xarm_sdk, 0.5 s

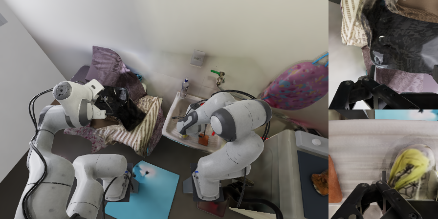R 304 -186 0, -13 5 -99, 37 93 0, 60. L 349 352 381, 46 -2 -89, 0 100 -2, 87. Camera -134 11 1106, 51 -2 -86, 0 -100 3
right.set_servo_cartesian([304.3, -186.0, 0.1, 180.0, -7.9, 158.5])
right.set_gripper_position(581)
left.set_servo_cartesian([349.2, 352.4, 381.0, -178.5, 27.6, -179.3])
left.set_gripper_position(847)

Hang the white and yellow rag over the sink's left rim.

right.set_servo_cartesian([306.7, -184.7, 69.2, 180.1, -8.1, 158.6])
right.set_gripper_position(192)
